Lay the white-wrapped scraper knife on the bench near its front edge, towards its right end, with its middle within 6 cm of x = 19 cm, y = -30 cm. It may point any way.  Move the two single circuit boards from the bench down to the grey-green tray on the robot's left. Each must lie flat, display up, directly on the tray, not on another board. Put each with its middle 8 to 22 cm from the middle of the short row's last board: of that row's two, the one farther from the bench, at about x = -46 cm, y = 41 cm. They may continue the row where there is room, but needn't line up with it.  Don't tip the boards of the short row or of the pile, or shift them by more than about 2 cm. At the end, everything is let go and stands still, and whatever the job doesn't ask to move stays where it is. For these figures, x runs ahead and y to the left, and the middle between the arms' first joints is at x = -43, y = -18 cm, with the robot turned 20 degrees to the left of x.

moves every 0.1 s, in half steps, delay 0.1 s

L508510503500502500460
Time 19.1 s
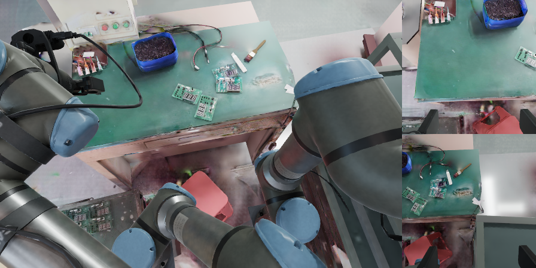C565 R606552338491589546598501518087 L422629334495588547598497518088

L517520509500502500460
L540546520500506500460
L556566529500510502474
L581594540500516502489
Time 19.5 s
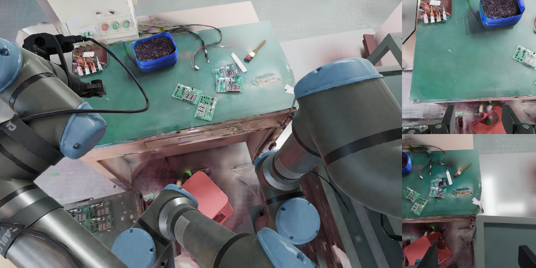C565 R606552338491589546598501518087 L428636337496588547599497515046

L592606546498516502500
L600616549498518500500
L600618549498518502500
L600620549500518502500
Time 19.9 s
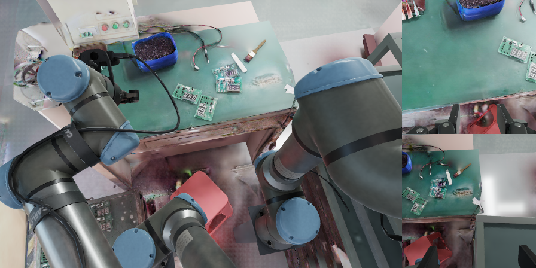C565 R606552338491589546598501518087 L445656346501589546600498504044

L602620549500518502500
L600618549500518500500
L600618549500518500500
L600618549500518500500
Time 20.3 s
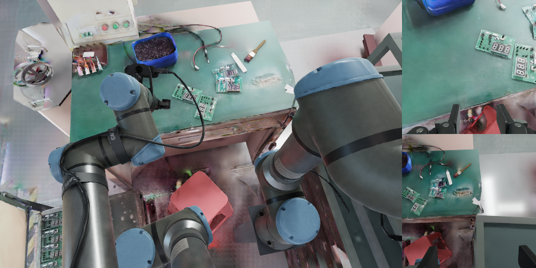C565 R606552338491589546598501518087 L463678355505589546600498492044

L600620549502518502500
L600618549502518502500
L600618547502516502500
L589606541500514500500
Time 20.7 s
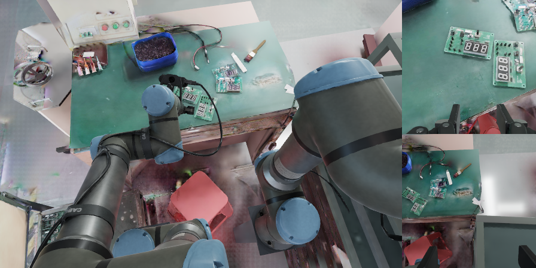C565 R606552338491589546598501518087 L481699364509588546598500481044

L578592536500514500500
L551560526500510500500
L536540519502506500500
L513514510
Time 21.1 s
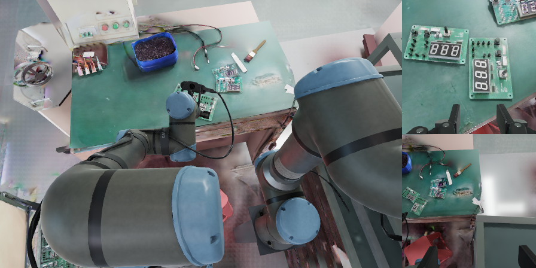C565 R606552338491589546598501518087 L492712369512588545597500475044

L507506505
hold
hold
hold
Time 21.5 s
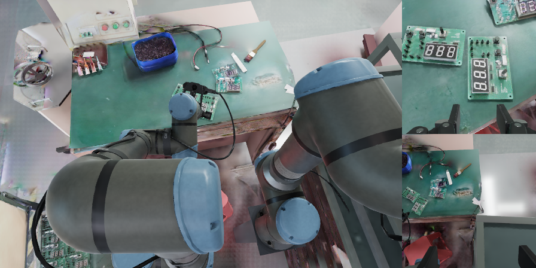C565 R606552338491589546598501518087 L493713369512588545597500474044

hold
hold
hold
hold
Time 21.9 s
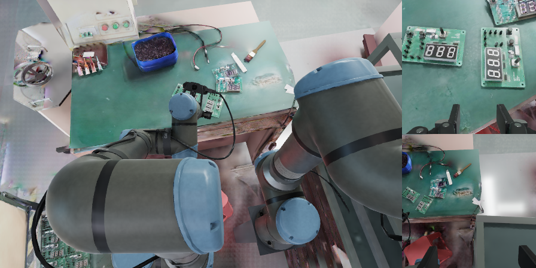C565 R606552338491589546598501518087 L493713369512588546597500474044

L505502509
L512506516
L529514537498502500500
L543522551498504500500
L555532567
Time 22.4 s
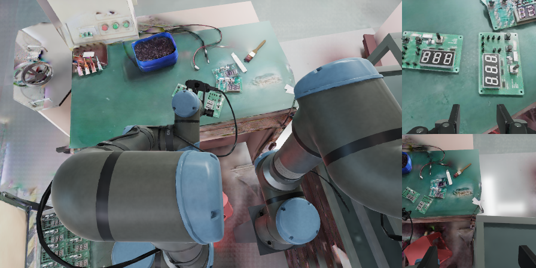C565 R606552338491589546598501518087 L498715375513588545596500473044

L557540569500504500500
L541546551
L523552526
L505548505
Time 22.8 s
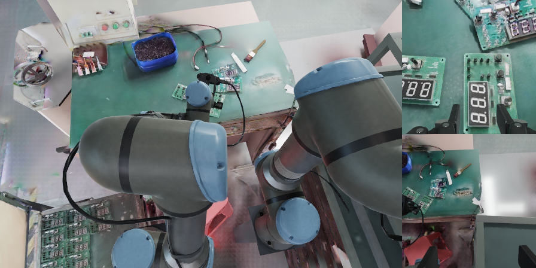C565 R606552338491589546598501518087 L505722384514588545596500472044

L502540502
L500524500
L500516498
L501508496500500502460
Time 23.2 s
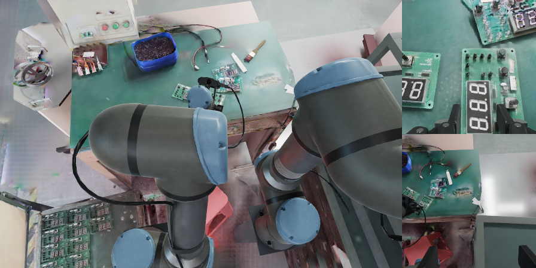C565 R606552338491589546598501518087 L506727385514588545596500472044

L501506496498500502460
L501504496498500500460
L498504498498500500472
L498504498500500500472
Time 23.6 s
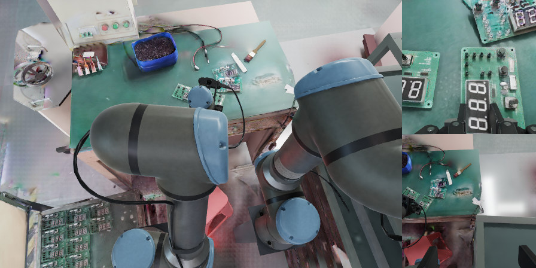C565 R606552338491589546598501518087 L506728385513588545596500472029

L498504498500500500472
L500504498
L500504498
L500504498
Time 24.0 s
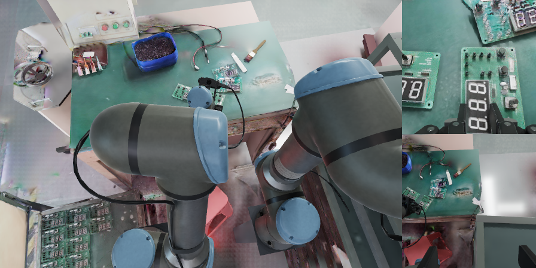C565 R606552338491589546598501518087 L506728385513588545596500472029

L500504498
L501504496
L500504498
L500504498
L500504498
L500504498
L500504498
L500504498
L500504498
L500504498
L500504498
L500504498
L500504498
L500504498
L500490498
L500478498
L499440496
L498410498
L465394477494492497490
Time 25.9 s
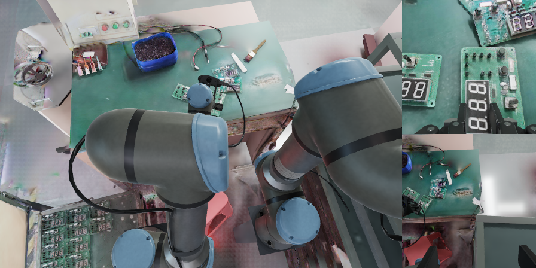C565 R606552338491589546598501518087 L506722385513588545596500472029

L432402456491484495490
L391442427485472490490
L377476415483468489490
L366500408481466489490
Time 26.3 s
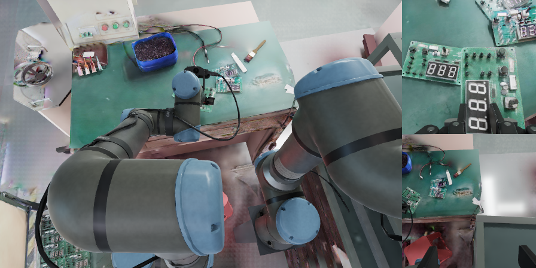C565 R606552338491589546598501518087 L490707374512591539599493486029

L368500410481466491490
L368500410483466491490
L368500408481464491490
L368500408483466493490
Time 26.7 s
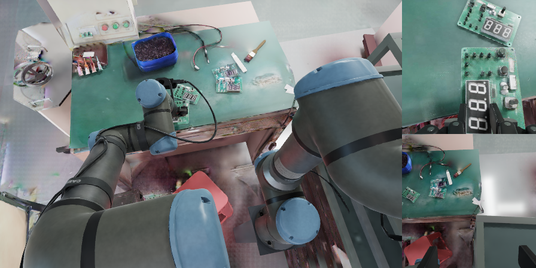C565 R606552338491589546598501518087 L465707357509595531599488509029

L368500408483464493490
L368502408482466495490
L368500408483464493490
L368500408482464495490
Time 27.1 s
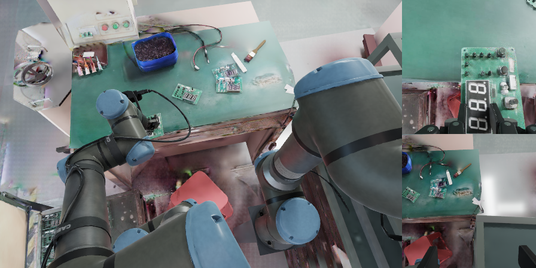C565 R606552338491589546598501518087 L441706341507597522594486532029

L368500408484462498490
L368502408484464498490
L368502408484464498490
L371506404484460498490
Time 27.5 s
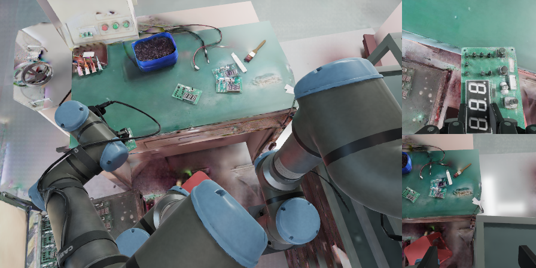C565 R606552338491589546598501518087 L417707325505599514584489554029

L373508402484456500490
L386526394486444500490
L395538388486434500490
L425566380488418500490
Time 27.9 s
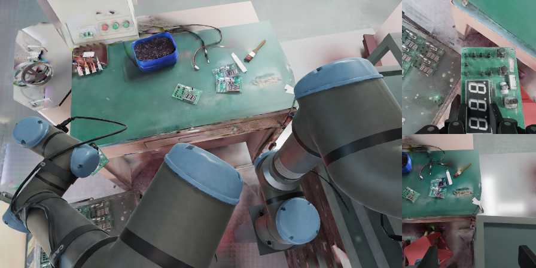C565 R606552338491589546598501518087 L396710306501600505561495579029

L447584377490408499490
L487606383494400499490
L506612390496398499490
L525604411496410499490
